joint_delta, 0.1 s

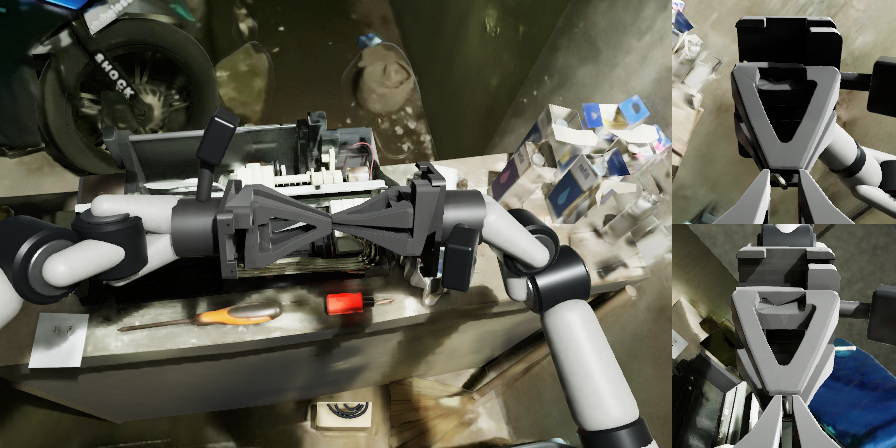R joints -3 26 -7 -109 13 -39 -74, 439 -18 278, 0 100 -1, 64 0 77, 4. L joints -46 54 -56 -101 86 17 -55, 438 6 277, 0 -100 0, -77 0 64, 12. Camera 212 35 713, 46 -9 -88, -7 -100 7

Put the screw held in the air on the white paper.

R500500501500500500500496 L499499500498502502503493
